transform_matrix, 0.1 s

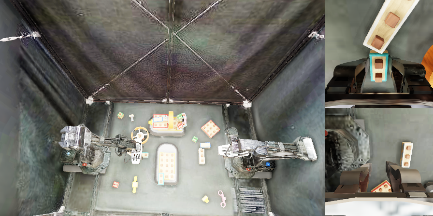R 1 -333 201, -1 0 -100, 0 100 0, 27. L 29 171 19, -1 -8 -100, 100 0 -1, 31. Camera -219 19 1228, 44 2 -90, 3 -100 0
right matrix: -1.000 -0.003 -0.010 0.001 -0.003 1.000 0.001 -0.333 0.010 0.001 -1.000 0.201; gripper: 0.027
left matrix: -0.005 1.000 -0.005 0.029 0.997 0.005 -0.078 0.171 -0.078 -0.006 -0.997 0.019; gripper: 0.031

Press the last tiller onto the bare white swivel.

right matrix: -1.000 -0.004 -0.010 0.001 -0.004 1.000 0.002 -0.333 0.010 0.002 -1.000 0.201
left matrix: 0.019 1.000 -0.007 0.028 0.996 -0.020 -0.086 0.163 -0.087 -0.005 -0.996 0.078; gripper: 0.000
